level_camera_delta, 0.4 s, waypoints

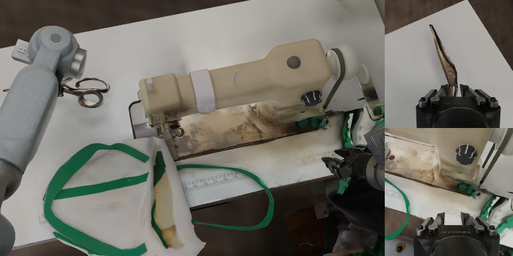R 309 1029 300, -24 88 40, 87 0 50, 33. L -327 1099 503, -22 95 21, 30 -14 94, 26. Camera 1162, 0 94 34, 100 0 0

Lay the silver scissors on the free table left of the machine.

R500500500500500500501 L490538518499499500474
